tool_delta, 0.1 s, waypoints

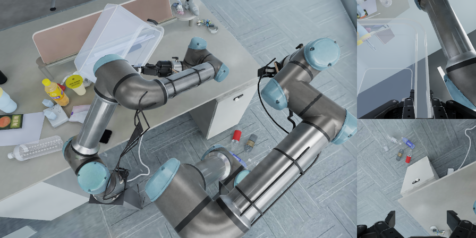R 360 660 520, 6 88 48, -100 3 6, 88. L -195 727 614, -89 -35 -28, 44 -52 -74, 23. Camera 1093, 0 89 46, 100 0 0

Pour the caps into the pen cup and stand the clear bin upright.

L500501501500500500477
